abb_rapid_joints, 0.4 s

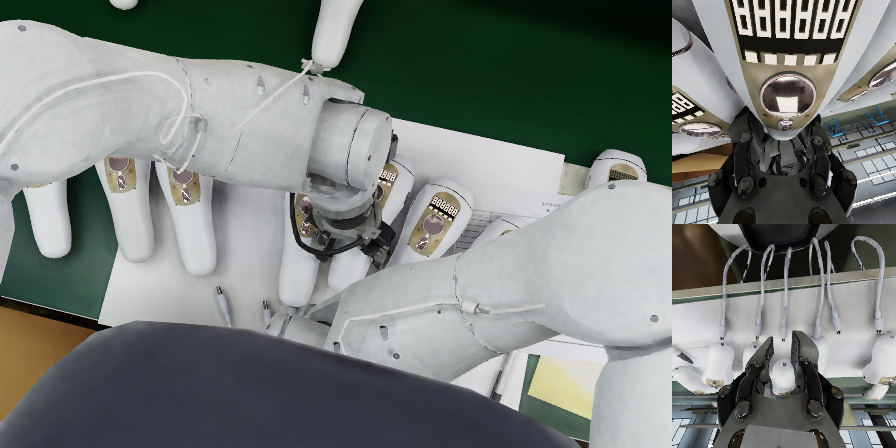R joints 10 -98 -47 -110 -56 -34 44, 200 3 42, 12 -1 -99, 9 100 0, 24. L joints -8 -88 46 -76 -75 26 -35, 307 -8 48, -28 -20 -94, -8 -97 22, 54. Camera 190 -10 974, 16 4 -99, 24 -97 0
T_ROB_R: MoveAbsJ [9.9,-97.5,-46.7,-110.4,-55.6,-34.4,44.1], vmax, fine, tool0;
T_ROB_R: g_MoveTo 23.7;
T_ROB_L: MoveAbsJ [-7.5,-88.4,45.7,-76.3,-75.1,25.7,-35.1], vmax, fine, tool0;
T_ROB_L: g_MoveTo 54.3;

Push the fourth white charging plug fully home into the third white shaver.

T_ROB_R: MoveAbsJ [9.3,-97.6,-47.2,-109.9,-56.1,-34.3,44.0], vmax, fine, tool0;
T_ROB_R: g_MoveTo 23.9;
T_ROB_L: g_MoveTo 40.4;
